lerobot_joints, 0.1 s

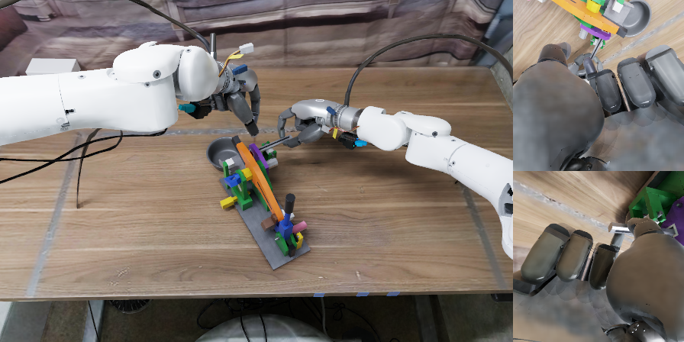R joints 11 -39 -96 -57 11 25 6, 661 -53 108, -9 50 -86, -97 -22 -3, 10, tips -38 -151 232, -37 -171 232, -14 -141 137, 7 -140 130, 21 -146 122. L joints -45 46 100 -121 -26 52 -21, 547 22 286, -24 -10 -97, 97 4 -24, 24, tips -58 153 218, -58 186 218, -25 149 131, -6 151 126, 10 156 118. Camera 37 28 877, 57 -1 -82, -3 -100 0
{"right_j1.pos": 11.1, "right_j2.pos": -38.7, "right_j3.pos": -95.6, "right_j4.pos": -57.3, "right_j5.pos": 10.7, "right_j6.pos": 25.4, "right_j7.pos": 6.0, "right_grip.pos": 11, "right_thumb_x.pos": -37.6, "right_thumb_y.pos": -151.3, "right_thumb_z.pos": 232.4, "right_index_x.pos": -36.7, "right_index_y.pos": -170.9, "right_index_z.pos": 232.1, "right_middle_x.pos": -13.6, "right_middle_y.pos": -141.1, "right_middle_z.pos": 136.8, "right_ring_x.pos": 7.0, "right_ring_y.pos": -139.8, "right_ring_z.pos": 130.2, "right_little_x.pos": 20.8, "right_little_y.pos": -146.3, "right_little_z.pos": 122.0, "left_j1.pos": -45.3, "left_j2.pos": 46.2, "left_j3.pos": 100.3, "left_j4.pos": -120.6, "left_j5.pos": -25.7, "left_j6.pos": 52.3, "left_j7.pos": -21.1, "left_grip.pos": 26, "left_thumb_x.pos": -58.2, "left_thumb_y.pos": 153.2, "left_thumb_z.pos": 218.2, "left_index_x.pos": -58.3, "left_index_y.pos": 185.6, "left_index_z.pos": 218.4, "left_middle_x.pos": -24.9, "left_middle_y.pos": 149.4, "left_middle_z.pos": 130.6, "left_ring_x.pos": -5.8, "left_ring_y.pos": 150.9, "left_ring_z.pos": 125.7, "left_little_x.pos": 10.2, "left_little_y.pos": 155.9, "left_little_z.pos": 118.1}

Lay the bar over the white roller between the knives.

{"right_j1.pos": 11.1, "right_j2.pos": -38.6, "right_j3.pos": -95.6, "right_j4.pos": -57.4, "right_j5.pos": 10.7, "right_j6.pos": 25.8, "right_j7.pos": 6.0, "right_grip.pos": 0, "right_thumb_x.pos": -37.9, "right_thumb_y.pos": -151.0, "right_thumb_z.pos": 232.6, "right_index_x.pos": -36.7, "right_index_y.pos": -170.9, "right_index_z.pos": 232.1, "right_middle_x.pos": -13.6, "right_middle_y.pos": -141.1, "right_middle_z.pos": 136.7, "right_ring_x.pos": 7.0, "right_ring_y.pos": -139.8, "right_ring_z.pos": 130.1, "right_little_x.pos": 20.8, "right_little_y.pos": -146.2, "right_little_z.pos": 122.1, "left_j1.pos": -45.3, "left_j2.pos": 46.2, "left_j3.pos": 100.3, "left_j4.pos": -120.6, "left_j5.pos": -25.7, "left_j6.pos": 52.3, "left_j7.pos": -21.1, "left_grip.pos": 28, "left_thumb_x.pos": -57.9, "left_thumb_y.pos": 153.9, "left_thumb_z.pos": 218.0, "left_index_x.pos": -58.0, "left_index_y.pos": 184.8, "left_index_z.pos": 218.2, "left_middle_x.pos": -24.9, "left_middle_y.pos": 149.4, "left_middle_z.pos": 130.6, "left_ring_x.pos": -5.8, "left_ring_y.pos": 150.9, "left_ring_z.pos": 125.7, "left_little_x.pos": 10.2, "left_little_y.pos": 155.9, "left_little_z.pos": 118.1}
